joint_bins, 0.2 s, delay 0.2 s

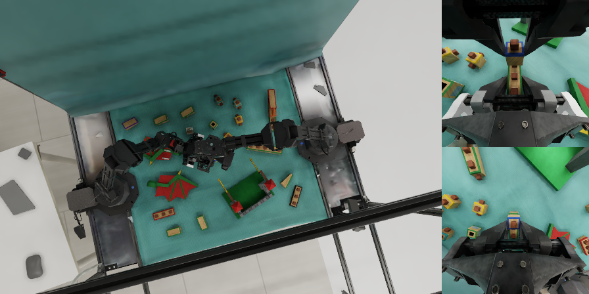R joints -8 39 -25 7 90 -155, 38 9 83, -14 -22 -96, -84 54 0, 30. L joints 28 28 37 78 -50 -29, 55 33 17, -46 -72 -52, -84 54 -1, 31. Camera -94 22 1495, 12 -4 -99, -24 -97 1

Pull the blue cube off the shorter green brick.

128 129 126 128 130 128 0 128 126 127 126 121 129 0
